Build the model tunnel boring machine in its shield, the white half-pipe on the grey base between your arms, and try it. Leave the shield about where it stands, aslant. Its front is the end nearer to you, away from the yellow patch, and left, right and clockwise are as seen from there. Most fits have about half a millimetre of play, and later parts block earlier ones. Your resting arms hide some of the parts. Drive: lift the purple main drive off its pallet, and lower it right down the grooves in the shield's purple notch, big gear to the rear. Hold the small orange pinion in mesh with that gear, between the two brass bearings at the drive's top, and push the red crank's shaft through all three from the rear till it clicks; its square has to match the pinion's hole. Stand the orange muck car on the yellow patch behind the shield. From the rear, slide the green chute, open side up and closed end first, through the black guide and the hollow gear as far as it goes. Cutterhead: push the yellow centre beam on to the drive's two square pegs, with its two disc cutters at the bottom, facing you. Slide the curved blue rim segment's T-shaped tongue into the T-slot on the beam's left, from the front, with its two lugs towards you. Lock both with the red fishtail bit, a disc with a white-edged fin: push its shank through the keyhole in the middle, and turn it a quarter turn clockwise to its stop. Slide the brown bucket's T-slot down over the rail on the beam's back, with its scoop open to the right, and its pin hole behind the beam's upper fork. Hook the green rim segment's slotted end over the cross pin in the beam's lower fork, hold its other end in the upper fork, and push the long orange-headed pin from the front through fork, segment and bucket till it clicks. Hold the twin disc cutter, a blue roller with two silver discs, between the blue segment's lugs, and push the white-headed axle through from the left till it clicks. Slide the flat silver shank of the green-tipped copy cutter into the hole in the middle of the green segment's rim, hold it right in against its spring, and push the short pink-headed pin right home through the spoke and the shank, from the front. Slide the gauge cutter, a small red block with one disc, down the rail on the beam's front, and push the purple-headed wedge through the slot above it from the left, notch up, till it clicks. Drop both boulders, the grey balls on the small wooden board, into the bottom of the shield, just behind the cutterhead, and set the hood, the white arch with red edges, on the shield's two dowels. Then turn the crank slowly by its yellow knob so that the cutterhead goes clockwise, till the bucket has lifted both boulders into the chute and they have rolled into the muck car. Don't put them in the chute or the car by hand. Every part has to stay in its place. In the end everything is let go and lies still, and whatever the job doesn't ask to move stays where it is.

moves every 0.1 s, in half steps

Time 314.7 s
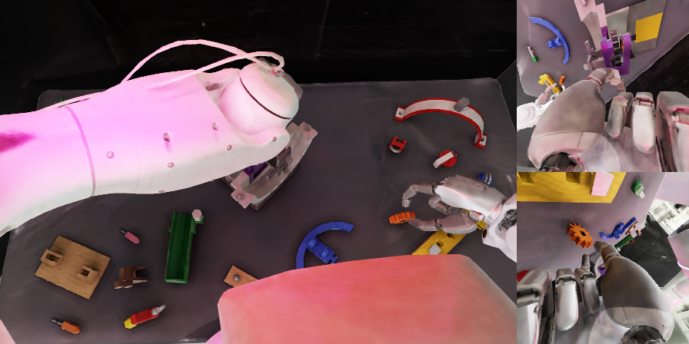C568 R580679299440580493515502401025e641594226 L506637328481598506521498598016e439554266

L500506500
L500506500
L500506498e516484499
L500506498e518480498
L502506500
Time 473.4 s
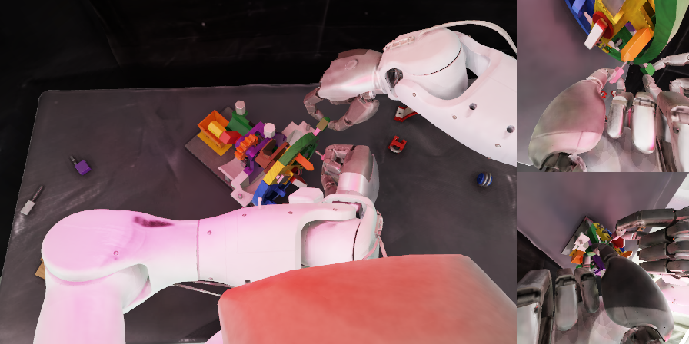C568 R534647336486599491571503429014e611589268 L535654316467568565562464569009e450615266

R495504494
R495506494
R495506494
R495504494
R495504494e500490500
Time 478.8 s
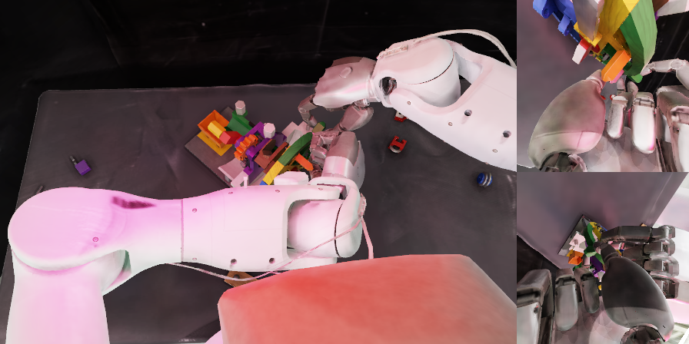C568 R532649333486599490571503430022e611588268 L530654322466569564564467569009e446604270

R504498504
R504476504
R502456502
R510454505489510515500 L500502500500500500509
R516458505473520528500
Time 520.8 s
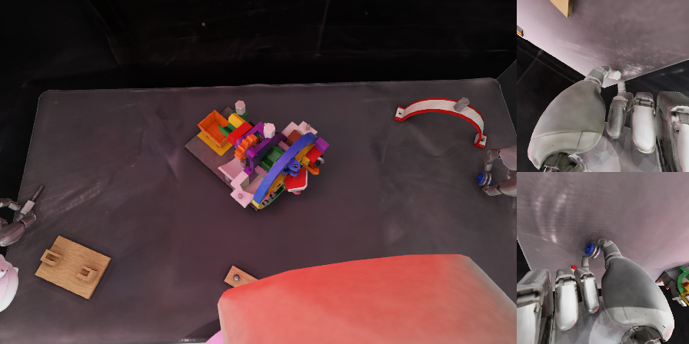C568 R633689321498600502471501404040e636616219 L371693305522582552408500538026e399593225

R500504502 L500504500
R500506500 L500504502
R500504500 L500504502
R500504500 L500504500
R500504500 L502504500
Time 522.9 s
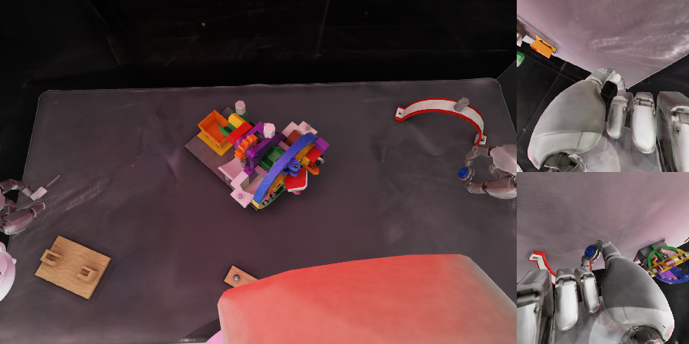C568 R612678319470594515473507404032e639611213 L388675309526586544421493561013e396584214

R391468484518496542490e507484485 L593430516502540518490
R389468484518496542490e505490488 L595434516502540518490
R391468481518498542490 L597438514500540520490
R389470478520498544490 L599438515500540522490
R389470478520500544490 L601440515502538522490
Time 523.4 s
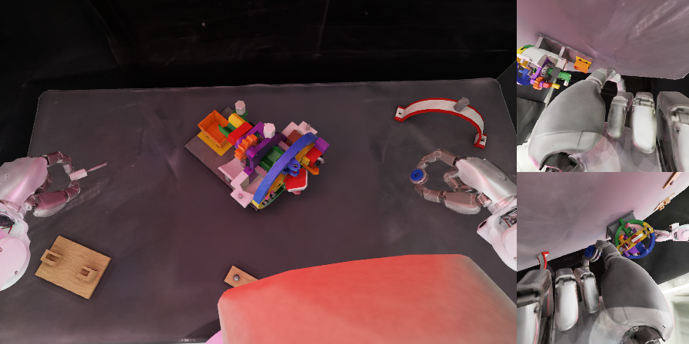C568 R582669314435570530472514405032e638614208 L415658313524591534453480586013e395581207

R388468476518502546490 L603440515502538522490
R388468474520502546490 L603440513502538524490
R388466476520502544490e463562489 L605440513504540526490
R389464478520502544490e454564494 L605444513504538526490
R389460478520504544490 L605444513504538526490
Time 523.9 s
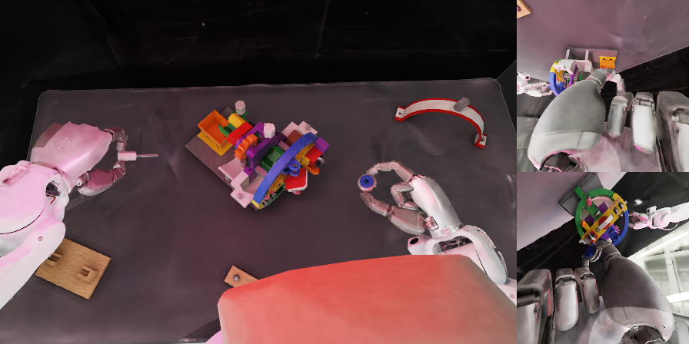C568 R551659307414530541463517409032e627630205 L443642317513595529493471596013e396580213

R389462480518506542490 L605446511504538526490
R391462484518506542490 L608446509506538529490
R406470494513504533490 L610448510508538529490
R419476503510504525490e430546516 L612452510506538529490
R445486513507504513490 L606456509506534529490
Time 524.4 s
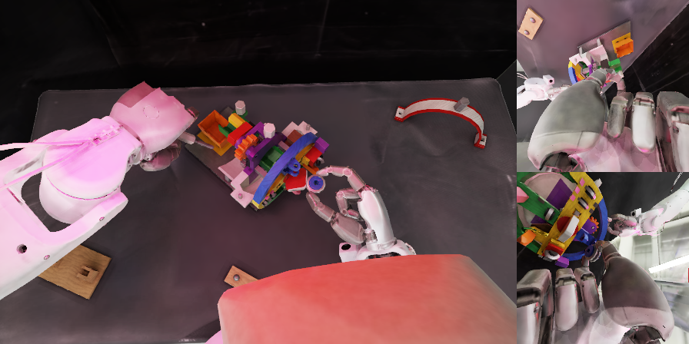C568 R526652305412499547454516413032e609646205 L472629319498595532534471589013e400577231

R466492519 L600460509508532527490
R487496513 L598466506508532527490
R496498504 L596470506508530527490
L592476506508528527490
L588480506508526525490
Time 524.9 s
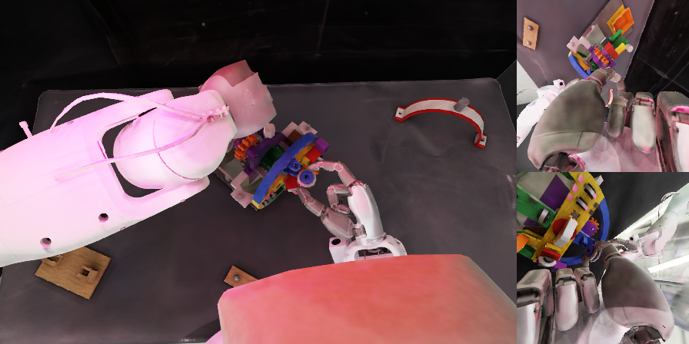C568 R524652308412498547453516413032e605648207 L497620322484590541564477574013e412571250

L570484504504520518490
Re491504491 L552490503503514514490
Re491504491 L526494502503508508490
L508498499
hold
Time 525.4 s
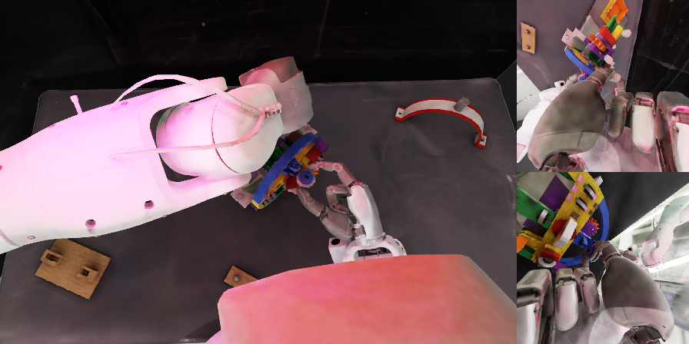C568 R523651308412498547453516413032e604649206 L505618322480587545572481567013e419567258

hold
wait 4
R498500502
R496500504
R496500504500502498490
R496500504
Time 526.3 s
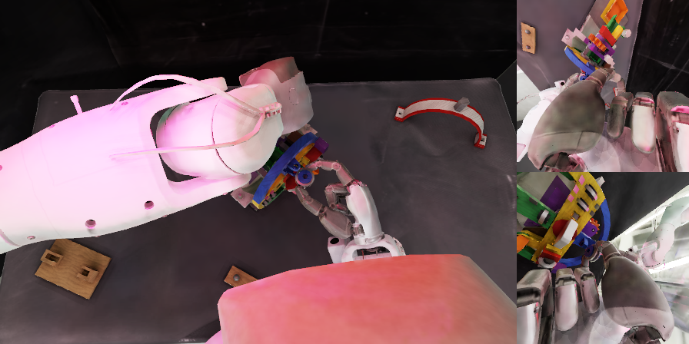C568 R523652308412498548453517413032e604649206 L505618322480587545572481567013e419567258

R498498504
R498498504
R498500504
R498500504
R498500502
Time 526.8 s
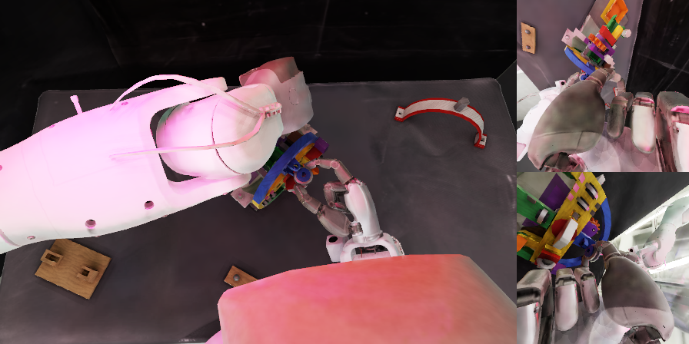C568 R522651309412498548453517414032e603649207 L505618322480587545572481567013e419567258

R498500502
R498500504
R495500506e488506497
R494500505e486506497
R494500505
R494500505
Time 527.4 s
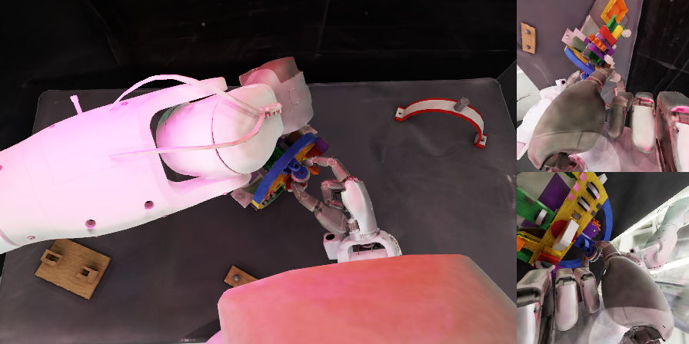C568 R521651310412498548453517414032e601650207 L505618322480587545572481567013e419567258

R496500504
R496500504
R494500505
R495500506
R495500506
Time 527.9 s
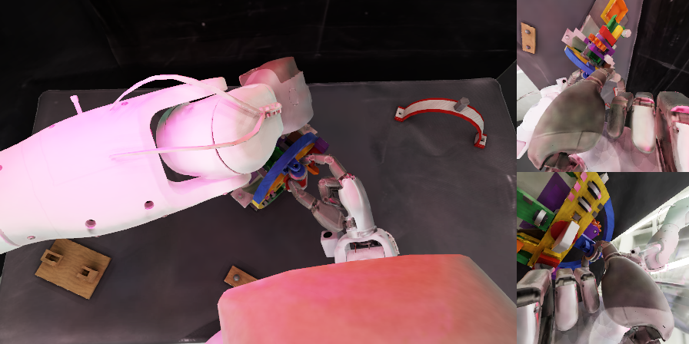C568 R520651311412498548452517414032e600651208 L505618322480587545572481567013e419567258

R494500505
R494500503
R496500504
hold
hold
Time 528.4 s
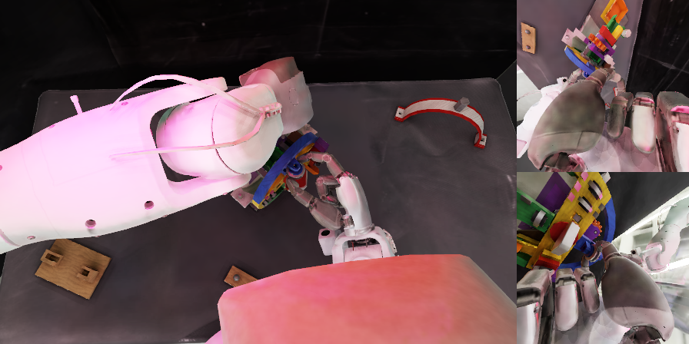C568 R519651312412498548452517414032e599651209 L505618322480587545572481567013e420567258

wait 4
L511502487507506509490
L522504474514512519490
L533508463522518528490
L540510453527522532490
L538516457527520530490
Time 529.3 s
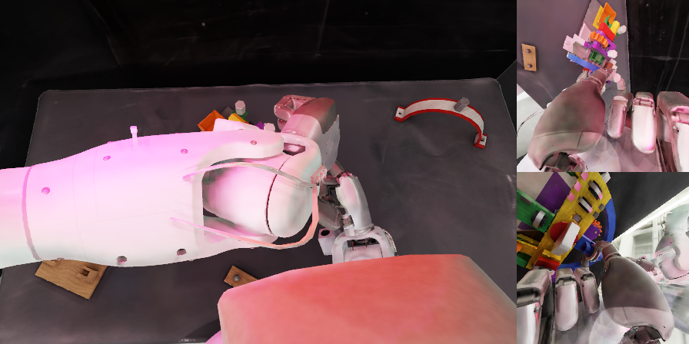C568 R519651312412498548453517414032e599651209 L513620314470571563584488553013e426563262

L531522465526520526490
L518530479515512515490
L508534495506504505490e527486510
L502520500e518482504
hold
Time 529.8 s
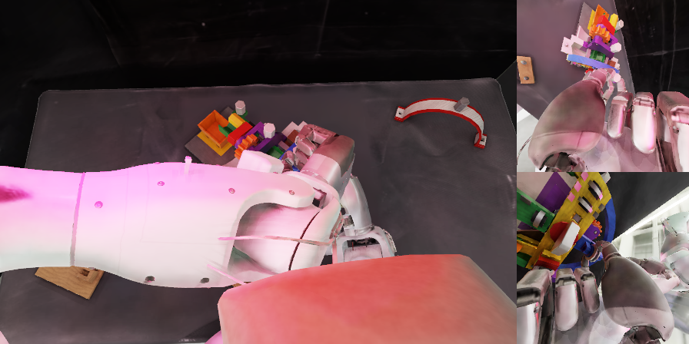C568 R519651312412498548453517414032e599651209 L516627310469562572589491545013e433560265

hold
hold
L502502500
L502504500
L500504500
Le508486499
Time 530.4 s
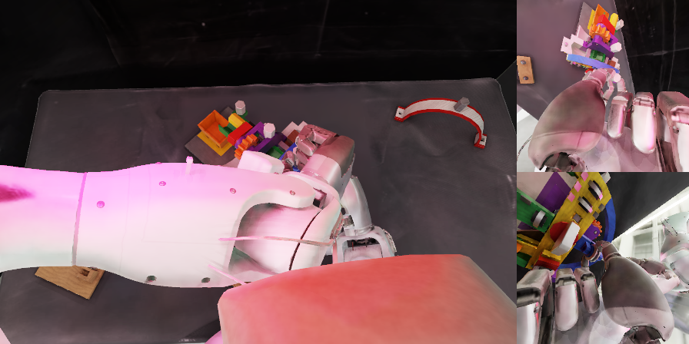C568 R519651312412498548453517414032e599651209 L516627310469562572589491545013e433560265

L500504502e508484499
L502504502
L500506500
L500506500
L500506500
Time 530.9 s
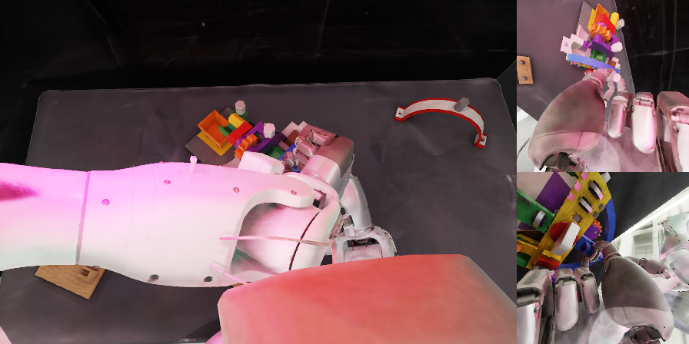C568 R519651312412498548453517414032e599651209 L517628310469562572589491545013e434559266

L500506500
L500506500
L500508500
L500508500
L500506500
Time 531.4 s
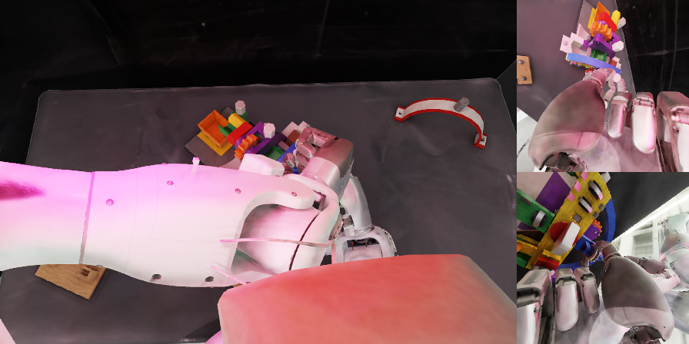C568 R519651312412498548453517414032e599651209 L517629310469562572589491545013e435560266

L500506500
L500506502
L500506502
L498506500
L498506500
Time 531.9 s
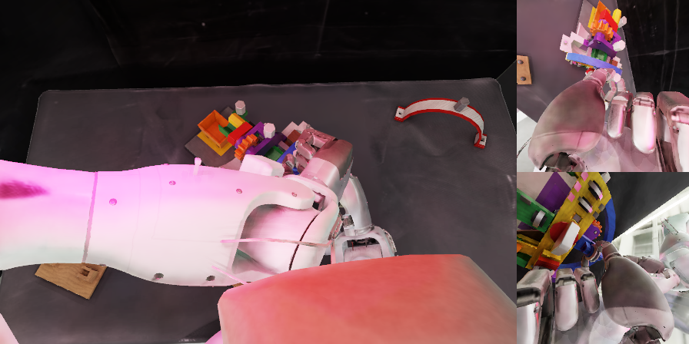C568 R519651312412498548453517414032e599651209 L517631310469562572589491545013e435561266

R500500500500500500514 L500508500
R500500500500500500508 L500510500
L500508500
L500508500
L500508500
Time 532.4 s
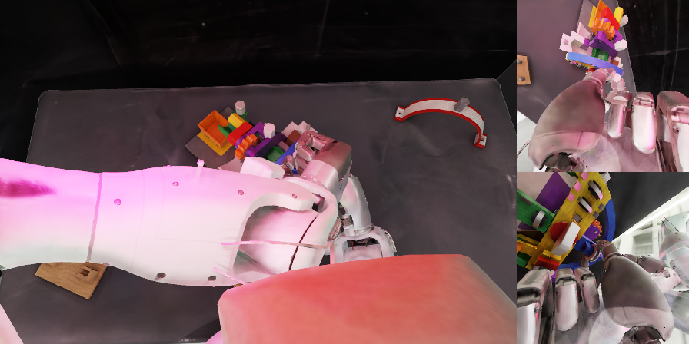C568 R519651312412498548453517414036e599651209 L517632310469562572589491545013e435562267

L500510500
L500508502
L500506500
L500508500
L498506500
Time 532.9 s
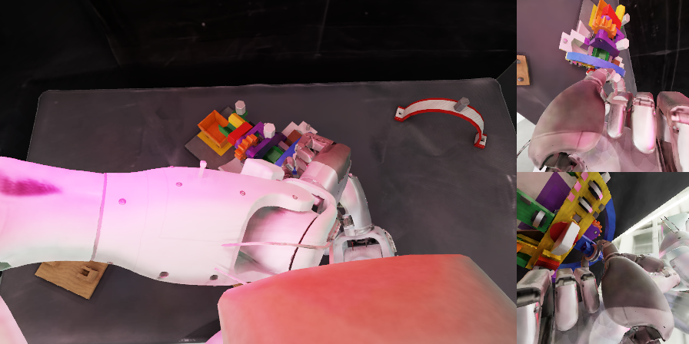C568 R519651312412498548453517414036e599651209 L517634311469562572589491545013e436563268

L500506500
L500508500
L500508500
L500506500
L500506500
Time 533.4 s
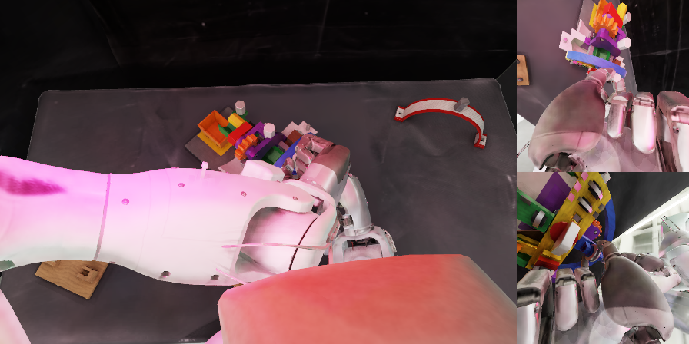C568 R519651312412498548453517414036e599651209 L517635311469562572589491545013e436563268

L500506500
L500506500
L500508500
L500508500
L500508500
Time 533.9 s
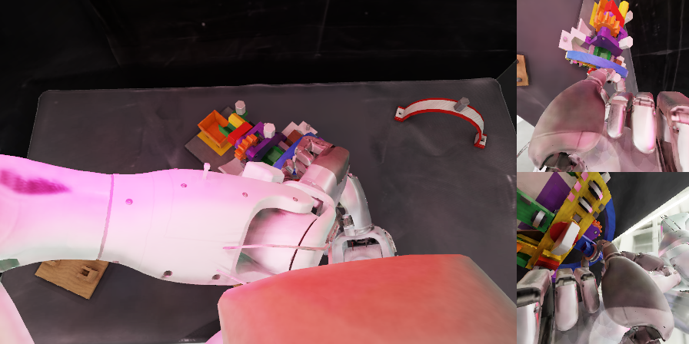C568 R519651312412498548453517414036e599651209 L517637311469562572589491545013e437564268

L500508502
L500506500
L500506500
L498506500
L498506500
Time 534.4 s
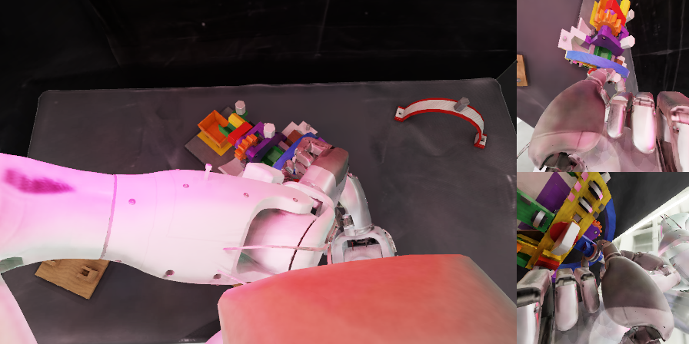C568 R519651312412498548453517414036e599651209 L517638311469562573589491545013e437565269

L500506500
L500500500
L500500500
hold
hold
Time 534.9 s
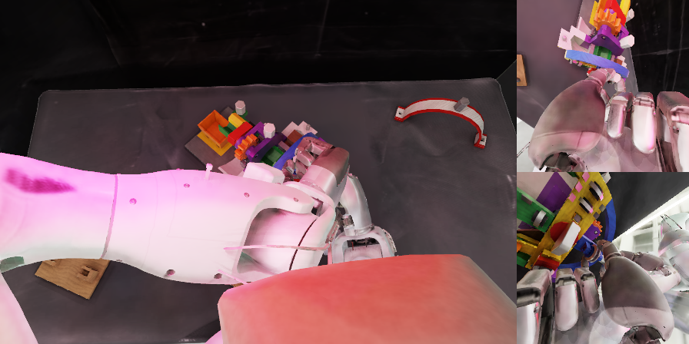C568 R519651312412498548452517414036e599651209 L517638311469562573589491545012e437565269

hold
R508504497500500500506 L498502500500500500514
R517508491500500500506
R537510485498500498500 L500498500500500500513
R556510483498500496500 L500494500
R572512500493500485500 L501476494
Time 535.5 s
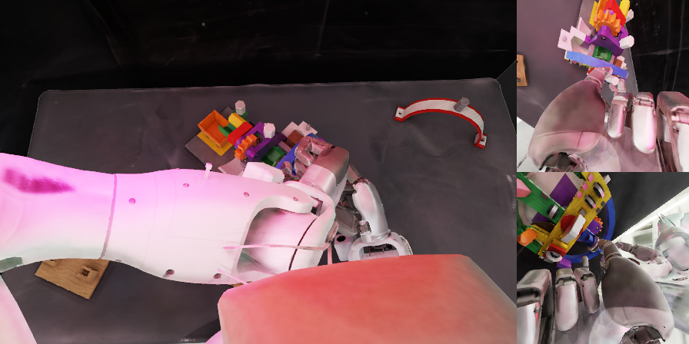C568 R528653310412502548453517413040e606648206 L517637311469562572589491545022e436564268

R583512517488500475500 L501460486
R589510536485498467500 L495472467484508499500
R592510550483498462500 L488490449468514497500
R593508562482498458496 L475522444462516495500
R592510568478498456500e560434553 L467554441458516494500
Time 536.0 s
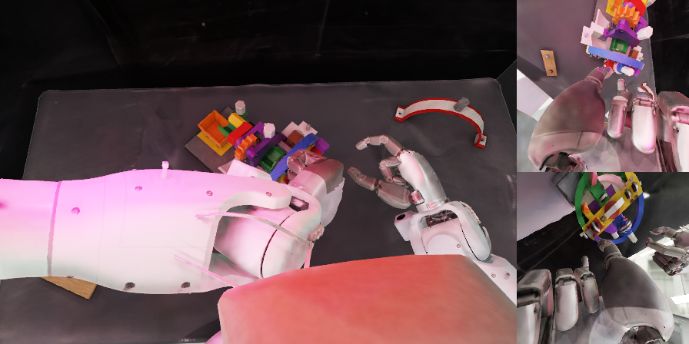C568 R552657322418539542461517409039e623635212 L514636299478579558593499537023e428560262

R596508573478500456491e549438556 L455574440458512494500
R594506572478502456492 L449586441460508493500
R590506572476502456500 L447592441464506493500
R592506572476502456500 L447594441467504491500e470526481
R592504572478504454500 L447596439471502489500e477524484
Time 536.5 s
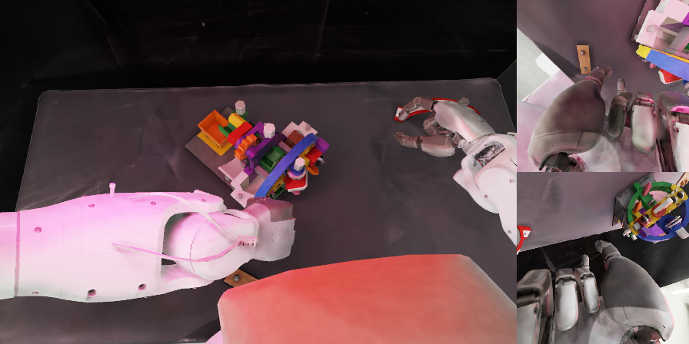C568 R578660341444578529467510406030e629623228 L500661283489595529596503529023e417568256

R590502572476506454500 L447598439475500492500
R588502568476508456500 L453592446477500492500
R589504566476506458500 L456584448479500490500
R582506553477506462500e473462574 L465572461485500493500
R571504542483506468500e477462562 L476558474490500495500e516512519
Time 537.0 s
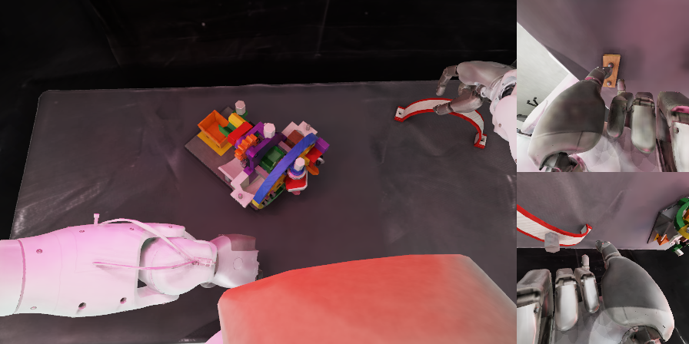C568 R601662357481598510464503407030e623616247 L489683270496599511596501528023e413577253

R558510523488504481500 L489536487e526496526
R541510508493502491500 L498520498
R522506502 L502508500
R504500502
hold
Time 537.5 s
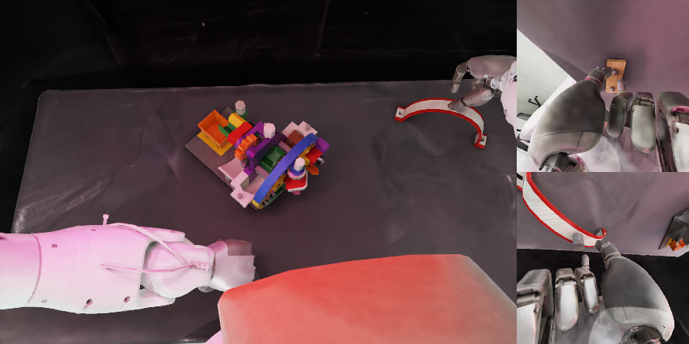C568 R609664359488599505463501407030e621613252 L488687269497599509596501528023e417577257

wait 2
L500504500
L500506500
L500508500
L500508500e522488520
L500504500e526482522
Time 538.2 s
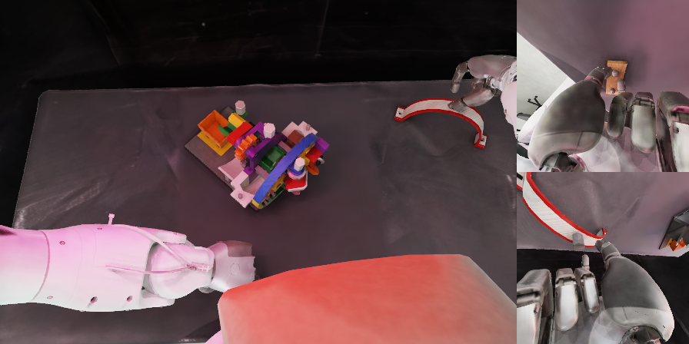C568 R609664359488599505463501407030e621613252 L488689269497600509596500528023e419576259

L500504502
L500508500
L500508500
Le519490514
L500502500e525486518
